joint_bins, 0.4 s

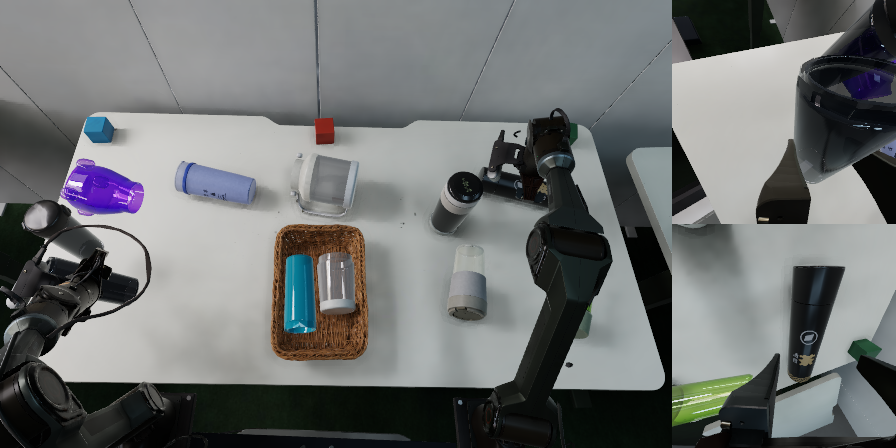R joints -9 135 -118 -19 64 -77, 514 -461 113, 16 -31 -94, 93 -26 25, 97. L joints 37 79 -25 -28 9 -7, 234 467 117, 44 26 -86, 86 -41 32, 61. Camera 5 1 923, 42 -2 -91, 1 -100 2

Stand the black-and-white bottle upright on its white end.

128 128 128 128 128 128 255 116 146 141 56 43 196 55
